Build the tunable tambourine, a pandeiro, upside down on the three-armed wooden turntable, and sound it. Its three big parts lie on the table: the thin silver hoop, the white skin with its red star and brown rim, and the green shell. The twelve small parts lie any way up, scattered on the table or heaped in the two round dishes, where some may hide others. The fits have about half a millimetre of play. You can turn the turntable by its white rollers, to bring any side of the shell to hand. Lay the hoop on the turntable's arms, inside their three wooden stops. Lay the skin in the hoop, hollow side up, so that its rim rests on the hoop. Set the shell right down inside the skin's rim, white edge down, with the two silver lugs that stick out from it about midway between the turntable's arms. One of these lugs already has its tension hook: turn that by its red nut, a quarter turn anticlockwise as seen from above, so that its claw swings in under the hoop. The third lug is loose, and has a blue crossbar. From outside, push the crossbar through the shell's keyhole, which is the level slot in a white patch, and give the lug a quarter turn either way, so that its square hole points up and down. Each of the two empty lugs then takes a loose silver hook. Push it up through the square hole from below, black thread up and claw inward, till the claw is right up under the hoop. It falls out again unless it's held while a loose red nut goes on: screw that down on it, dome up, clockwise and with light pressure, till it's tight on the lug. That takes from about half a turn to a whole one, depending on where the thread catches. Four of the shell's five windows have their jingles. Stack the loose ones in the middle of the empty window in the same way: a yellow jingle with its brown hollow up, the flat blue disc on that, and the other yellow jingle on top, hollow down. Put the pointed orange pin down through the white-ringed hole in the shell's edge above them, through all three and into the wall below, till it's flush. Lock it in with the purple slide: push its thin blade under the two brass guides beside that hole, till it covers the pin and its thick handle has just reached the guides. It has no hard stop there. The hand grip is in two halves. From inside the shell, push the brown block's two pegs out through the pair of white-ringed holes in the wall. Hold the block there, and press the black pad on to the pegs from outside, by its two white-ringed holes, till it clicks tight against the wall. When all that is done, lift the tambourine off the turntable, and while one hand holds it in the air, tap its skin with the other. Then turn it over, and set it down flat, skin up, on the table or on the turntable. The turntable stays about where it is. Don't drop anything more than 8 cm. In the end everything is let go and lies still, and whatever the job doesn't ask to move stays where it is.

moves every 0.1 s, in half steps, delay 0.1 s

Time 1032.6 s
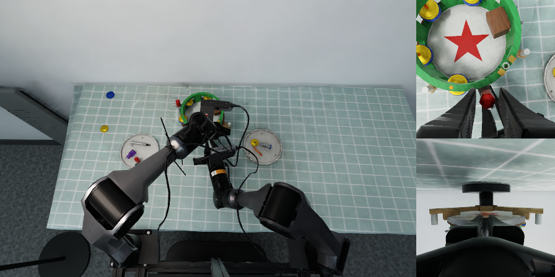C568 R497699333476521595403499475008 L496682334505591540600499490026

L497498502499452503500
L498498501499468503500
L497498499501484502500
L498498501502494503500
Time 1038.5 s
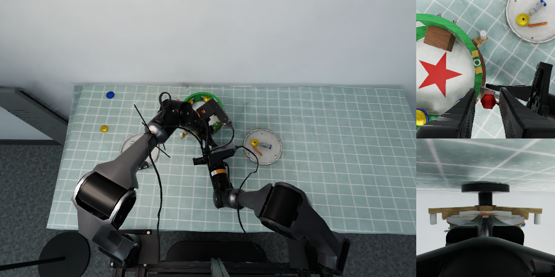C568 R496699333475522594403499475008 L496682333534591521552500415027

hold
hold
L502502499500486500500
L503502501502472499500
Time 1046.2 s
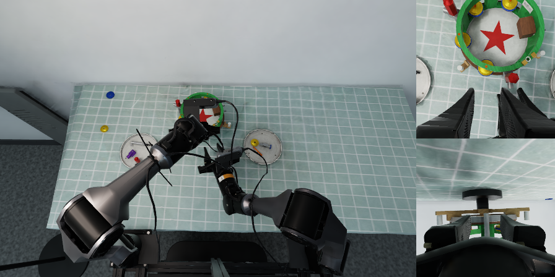C568 R500698325467537587406494467042 L484671327499591542600500502029

R551510492455482497500 L458520494504552500500
R560512497454484496500 L461524499504552500500
R573514503453486494500 L464530506503550498500
R581514506454490491500 L467534511503550498500
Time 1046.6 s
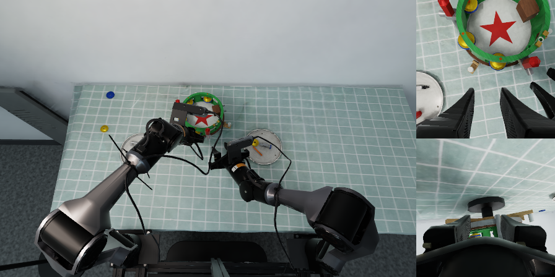C568 R508697325460556572409484461042 L476674326510591541597501475029

R588516511454492487500 L474542519503548498500
R588514515455492484500 L477550524504548500500
R560508513468492488500 L487542518503534498500
R550508511473492485500 L497552527502528499500
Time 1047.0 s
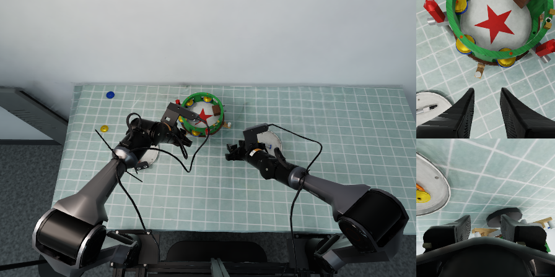C568 R521698328461574555409479464042 L470680329521590538587501450029

R548510512474492482500 L502560537501522497500
R552510515474496482500 L505568543502522499500
R560516517470494478500 L506558536502514499500
R563526518465492474500 L508546527503508498500
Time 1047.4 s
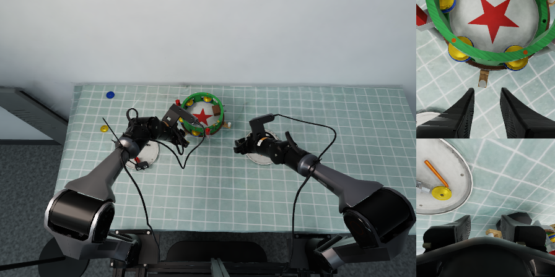C568 R528697330464583543409480462042 L470690334526591534579501438029

R562534513462490468500 L507538517
R559536511461490467500 L504536511
R551538506463488466500 L502526503
R546538504463488466500 L499518498
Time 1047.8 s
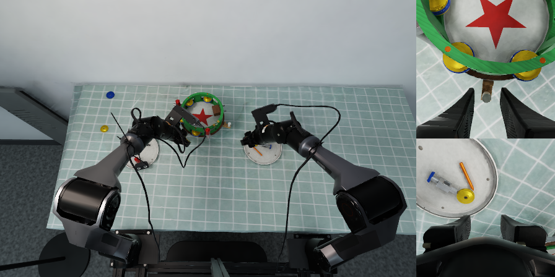C568 R536699334475593526410487459043 L471696337527590535577501436029

R534532499474492473500 L498512497
R526532497474492473500 L498510497
R521532497476492472500 L498510497
R518528495477492476500 L500510496
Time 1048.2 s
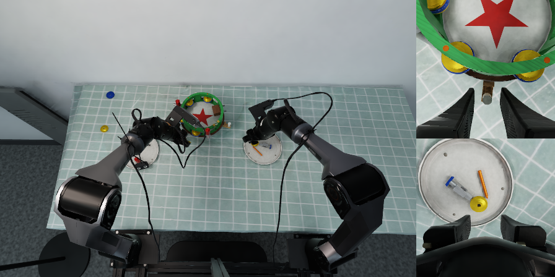C568 R540702335487599511411493455043 L471697337528590535577501436029

R514530492483494482500 L500508496
R510530492488496486500 L499504498
R508532493491498489500
R508532493491498489500
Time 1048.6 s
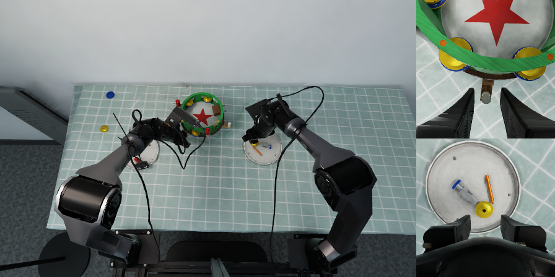C568 R542705336495600504412497453043 L471698337528590535577501437029

R506528494492498490500
R506522494493500492500
R506518494494500494500
R506516494495500496500
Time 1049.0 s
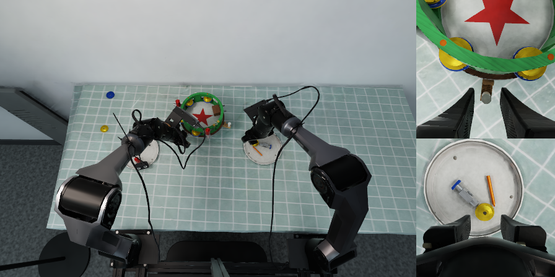C568 R542707336497600502412498452043 L471698337528590535577500437029

R506514494497500495500
R506514494497500495500
R506514494495500496500
R504512495
R504508495
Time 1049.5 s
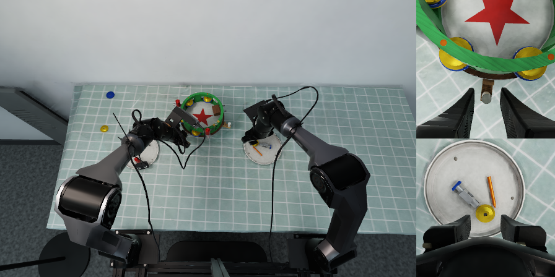C568 R542708335498600501413499451043 L471698337528590535577500437029

hold
hold
hold
L502500499500500500481
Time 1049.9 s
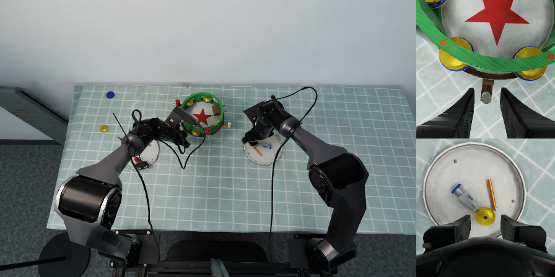C568 R543709335499600500413499451043 L471698337528590535577501437029

L502500499500500500481
L488500516500508500490
L474500535502514499500
L466498551502520499500
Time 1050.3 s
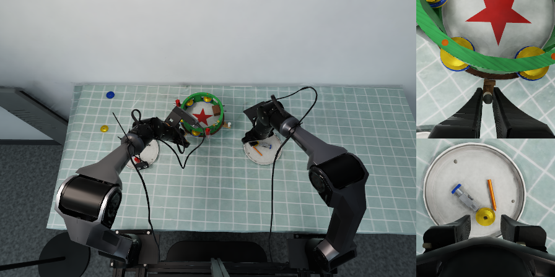C568 R543709335499600500413499451043 L470698338528590534576501435011

L467494557503524498500
L476494559503526496500
L483494560503526496500
L488494561503524496500
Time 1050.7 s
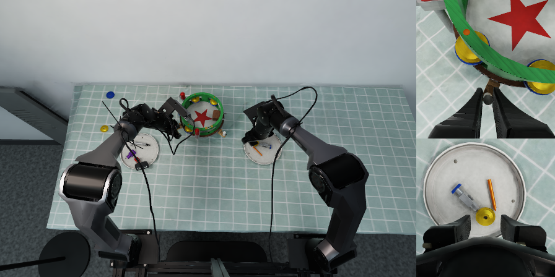C568 R543709335499600500413499451043 L465698347533589532568501427011

L495494562503524496500
L502494558503524496500
L508494551503522496500
L509494541501518497500
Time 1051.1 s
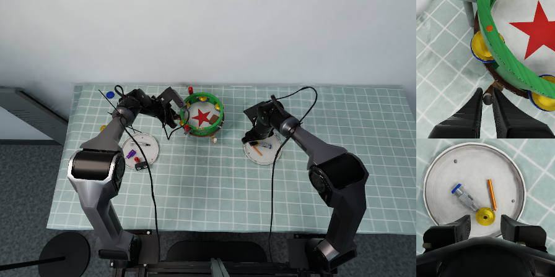C568 R543709335499600500413499451043 L464698358539588529558501419011

L506494524501512497500
L506492519499508498500
L505492518499508498500
L506492519501508497500
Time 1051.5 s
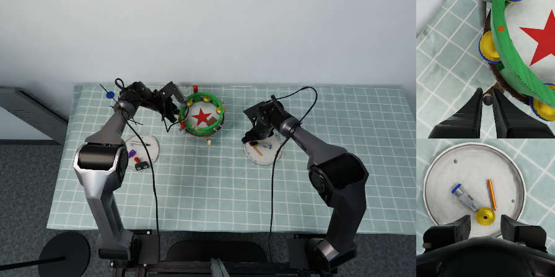C568 R543709335499600500413499451043 L465698363541587527553501415011

L505494518502508499500
L507494517502508499500
L507492517502508499500
L506492515500508500500
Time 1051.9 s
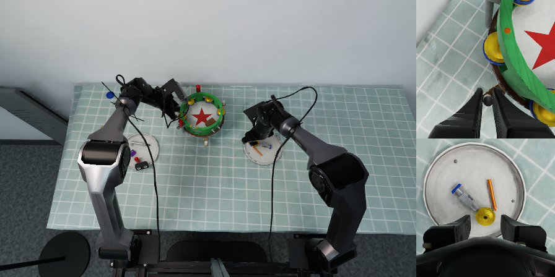C568 R543709335499600500413499451043 L466698366543587525550500413011

L503494510
L500494504
L498494501
L498494501
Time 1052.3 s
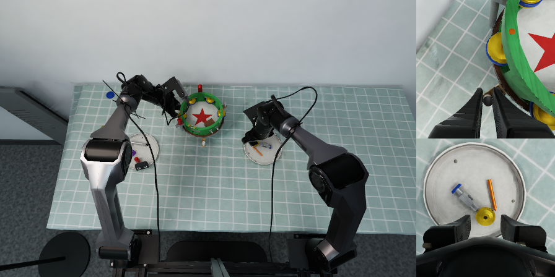C568 R543709335499600500413499451043 L467698367544586524548500412011

L498494501
L498494501
L498494501
L498494501
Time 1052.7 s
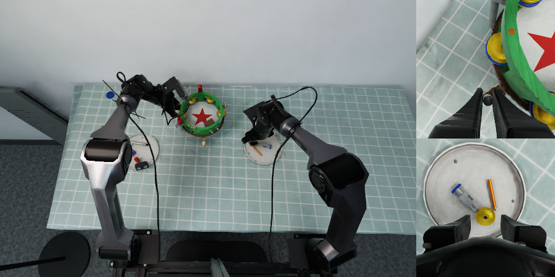C568 R543709335499600500413499451043 L467698367544586524547500412011

L498496501
hold
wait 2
L500486500502498499506
L500474500502498499506
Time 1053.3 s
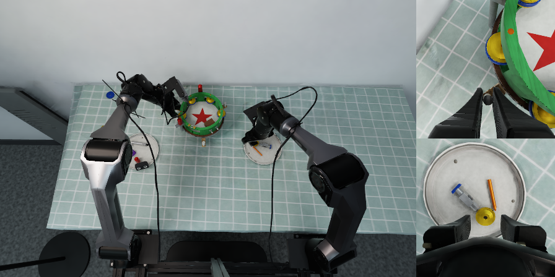C568 R543709335499600500413499451043 L467698367544587524547500412012

L488454502
L474438503
L471410498503492494500
L477388492506484490500
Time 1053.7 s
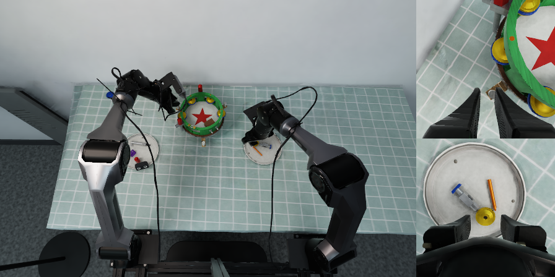C568 R543709335499600500413499451043 L464691368544586525547502412017

L497392481501474481533
L511404475497466474533
L522428470489462467520
L527448467482462464500
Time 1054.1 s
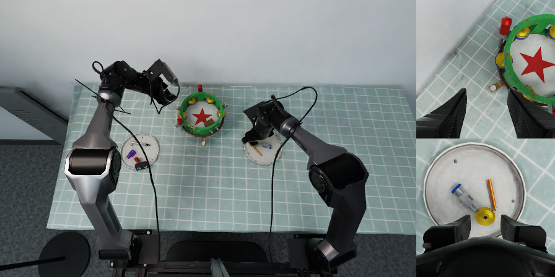C568 R543709335499600500413499451043 L462674367546582534559500419048

L529462466478464464500
L528466468478464464500
L531470469478464464500
L532472471475464463500
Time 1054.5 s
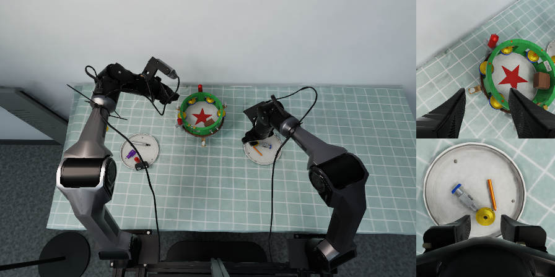C568 R543709335499600500413499451043 L466667361553577535571481432049

L532476471475464463500
L533478468473466464500
L533482468472466465500
L533484468472466465500
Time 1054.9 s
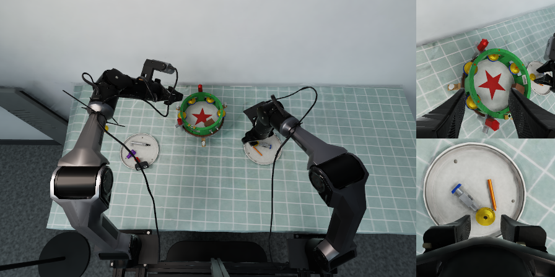C568 R543709335499600500413499451043 L469664357559572536577461450049

L534486467469468465500
L537488468469470465500
L539490467467472466500
L540492464467472466500
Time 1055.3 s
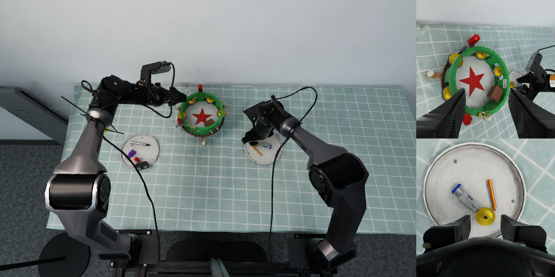C568 R543709335499600500413499451043 L473662352565567536576442472049

L540492464465472467500
L540494464465472467500
L540496464464474468500
L539498463464474468500
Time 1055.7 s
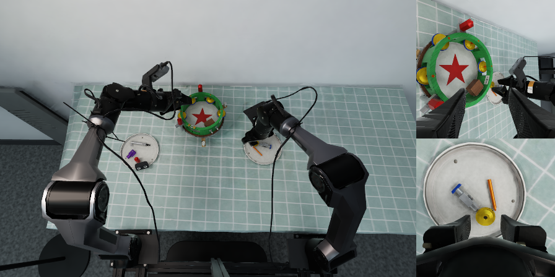C568 R543709335499600500413499451043 L478661347570563534568427495049

L540500462462474468500
L539500460463476470500
L541502459461476471500
L541506459461478471500
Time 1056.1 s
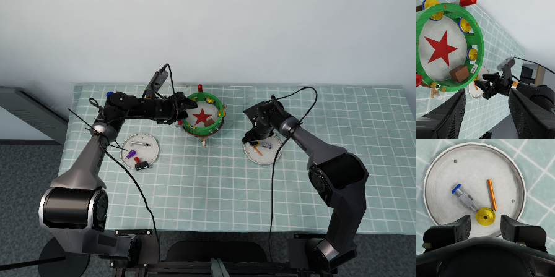C568 R543709335499600500413499451043 L483661341574558532556419518049

L543508458458478470500
L542510456457480471500
L545514452456480474500
L545518450454482475500
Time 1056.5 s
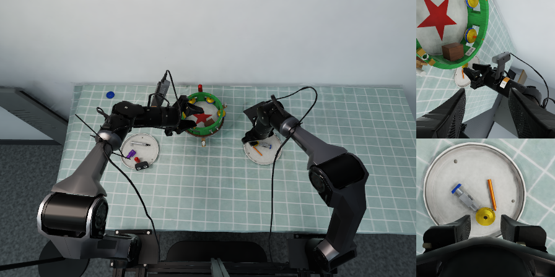C568 R543709335499600500413499451043 L489662335578555529541419542049

L548524446453484478500
L546526447454486480500
L537520459466490484500
L531520465474494489500
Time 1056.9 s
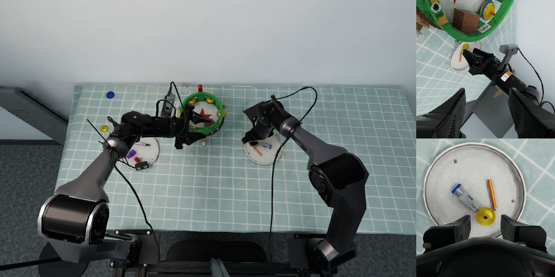C568 R543709335499600500413499451043 L496666327582552523529427562049

L526520469480498493500
L525520470482498496500
L521520472484500495500
L519520476485500497500
